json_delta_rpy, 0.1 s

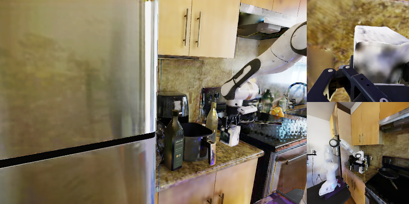R 496 -138 128, 0 0 -100, -13 99 0, 70. Camera -168 653 507, 90 -37 -22, -38 -93 1

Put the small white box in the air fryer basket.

{"arm": {"position": {"x": 2.1, "y": 3.7, "z": 14.8}, "rotation": {"roll": -0.1, "pitch": 0.1, "yaw": 1.5}, "grip": 0.34}}
